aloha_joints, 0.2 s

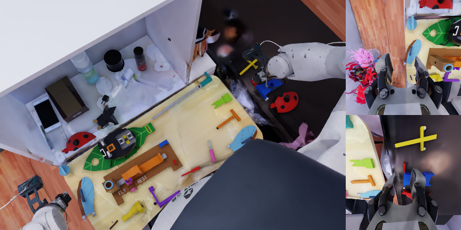R joints 16 -22 -78 -79 23 -1 18, 345 -537 64, 26 -2 -97, -4 -100 1, 34. L joints 103 -42 -76 -110 43 22 -57, 365 351 142, 42 0 -91, 0 -100 0, 59. Camera 131 39 1150, 25 -17 -95, -57 -82 0
[1.792, -0.730, -1.328, -1.928, 0.743, 0.377, -0.996, 0.47, 0.280, -0.381, -1.357, -1.384, 0.398, -0.010, 0.322, 0.27]

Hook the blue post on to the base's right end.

[1.792, -0.730, -1.328, -1.928, 0.743, 0.377, -0.996, 0.48, 0.221, -0.404, -1.328, -1.348, 0.422, -0.022, 0.304, 0.25]
